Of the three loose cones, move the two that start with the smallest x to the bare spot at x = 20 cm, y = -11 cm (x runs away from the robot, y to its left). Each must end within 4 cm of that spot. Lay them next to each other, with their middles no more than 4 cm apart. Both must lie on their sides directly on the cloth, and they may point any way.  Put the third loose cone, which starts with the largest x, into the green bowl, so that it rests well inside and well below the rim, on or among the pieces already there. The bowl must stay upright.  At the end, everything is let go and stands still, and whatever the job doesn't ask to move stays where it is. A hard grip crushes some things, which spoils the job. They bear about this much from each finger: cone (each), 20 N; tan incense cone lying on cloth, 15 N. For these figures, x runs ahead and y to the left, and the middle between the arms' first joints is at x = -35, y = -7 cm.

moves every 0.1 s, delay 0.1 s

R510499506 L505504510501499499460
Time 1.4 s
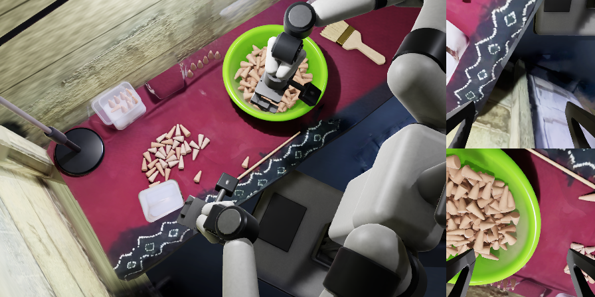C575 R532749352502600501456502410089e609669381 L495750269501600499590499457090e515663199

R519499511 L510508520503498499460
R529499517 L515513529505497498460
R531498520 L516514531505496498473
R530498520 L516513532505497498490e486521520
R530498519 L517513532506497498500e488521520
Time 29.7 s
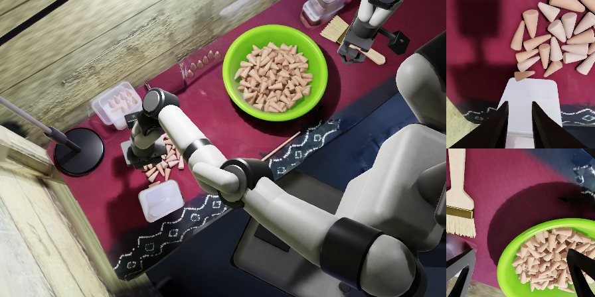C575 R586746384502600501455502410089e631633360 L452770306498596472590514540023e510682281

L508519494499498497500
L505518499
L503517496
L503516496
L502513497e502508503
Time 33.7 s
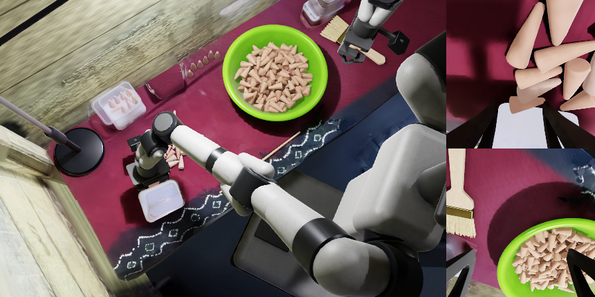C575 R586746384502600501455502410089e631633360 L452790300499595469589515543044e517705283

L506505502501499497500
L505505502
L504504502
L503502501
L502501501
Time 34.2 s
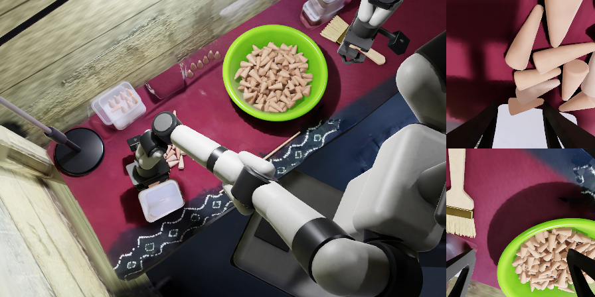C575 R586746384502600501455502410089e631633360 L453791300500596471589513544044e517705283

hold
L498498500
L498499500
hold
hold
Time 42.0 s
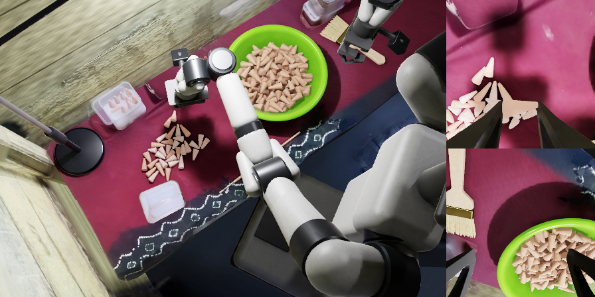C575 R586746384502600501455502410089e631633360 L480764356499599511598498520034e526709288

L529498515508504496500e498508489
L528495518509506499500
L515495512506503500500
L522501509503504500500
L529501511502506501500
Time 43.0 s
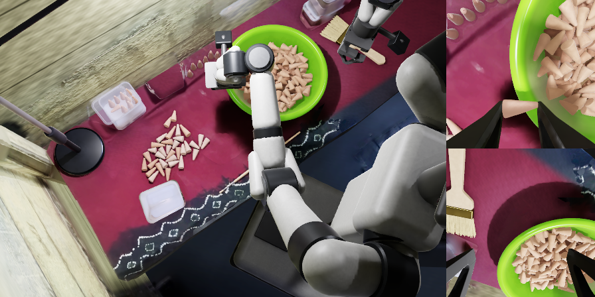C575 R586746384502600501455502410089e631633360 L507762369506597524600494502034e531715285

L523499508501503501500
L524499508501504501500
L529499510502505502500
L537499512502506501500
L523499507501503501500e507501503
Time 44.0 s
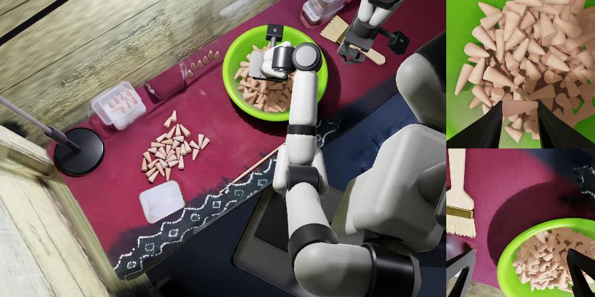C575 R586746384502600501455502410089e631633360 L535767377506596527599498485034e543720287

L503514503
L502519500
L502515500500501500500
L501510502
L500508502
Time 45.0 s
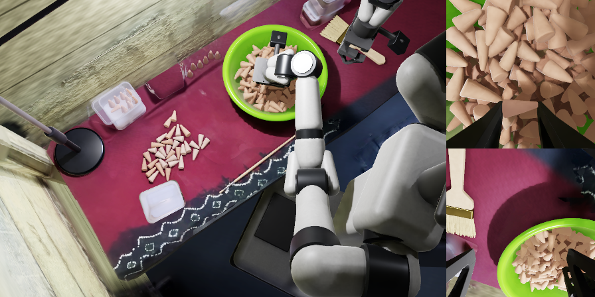C575 R586746384502600501455502410089e631633360 L536777378506596527599499484034e549723287

L500504501
L500502501
hold
L499499501
L499499501
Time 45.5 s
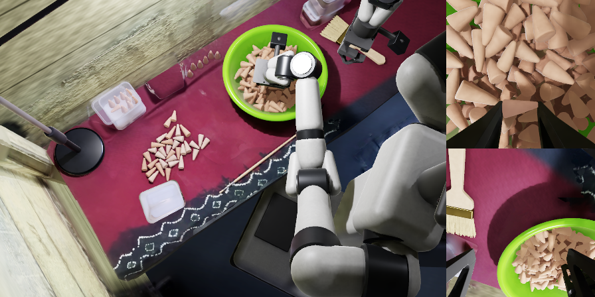C575 R586746384502600501455502410089e631633360 L536778378506596528599499484034e550724287

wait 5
L499500501500500500517
L499500500500500500517
L500500500500500500510
hold
hold
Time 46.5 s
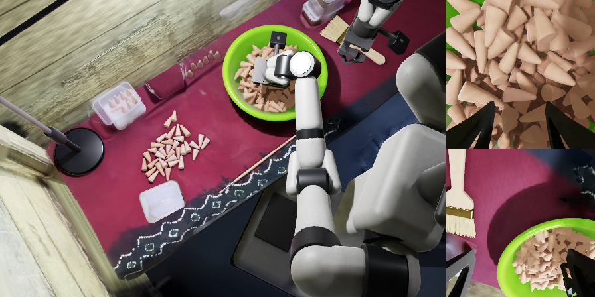C575 R586746384502600501455502410089e631633360 L536778378506596528599499484050e550723287

hold
L500492499
L500483500
L501470501
L500464500
L499457501
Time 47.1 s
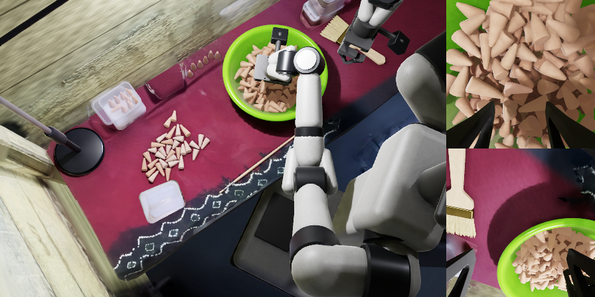C575 R586746384502600501455502410089e631633360 L536768378506596528599499484050e547721288

L499456499
L500472500
L504491501
L505500499
L505502498
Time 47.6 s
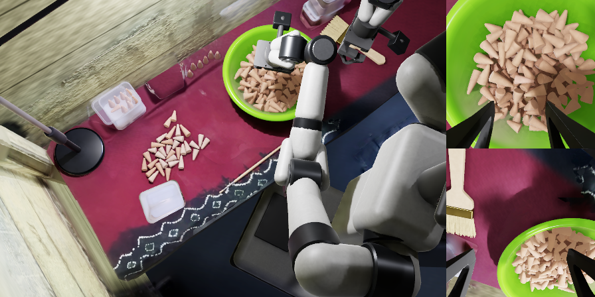C575 R586746384502600501455502410089e631633360 L535756379504596529599501484050e543717290

L504502498
L504503499
L503502499
L502501499
hold
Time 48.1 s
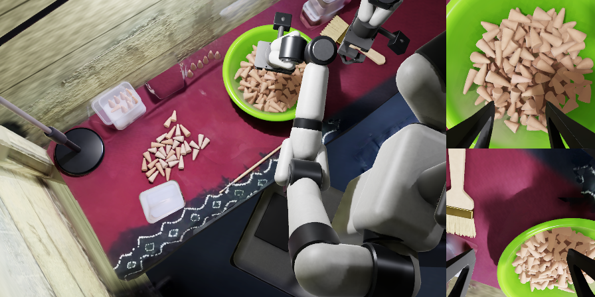C575 R586746384502600501455502410089e631633360 L536757378506596528599499484050e543717290

hold
hold
hold
hold
hold
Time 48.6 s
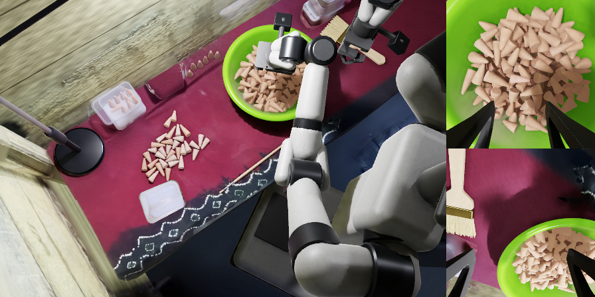C575 R586746384502600501455502410089e631633360 L536757378506596528599499484050e543717290

hold
hold
hold
hold
hold
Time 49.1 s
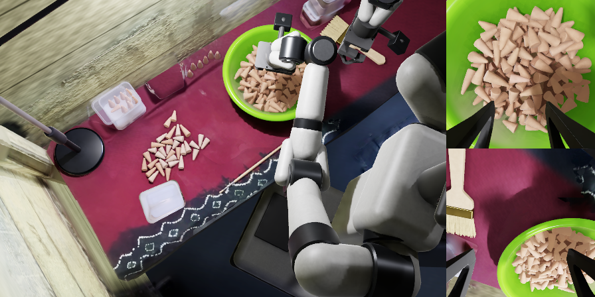C575 R586746384502600501455502410089e631633360 L536757378506596528599499483050e543717290

hold
hold
hold
hold
hold
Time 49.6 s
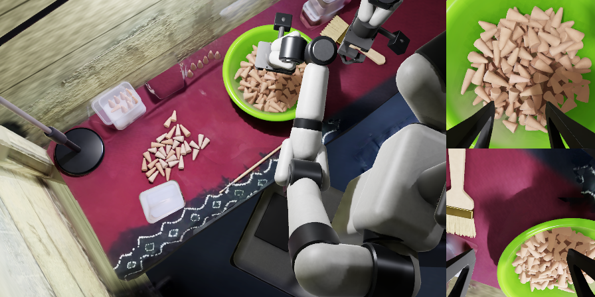C575 R586746384502600501455502410089e631633360 L536757378506596528599499484050e543717290

done
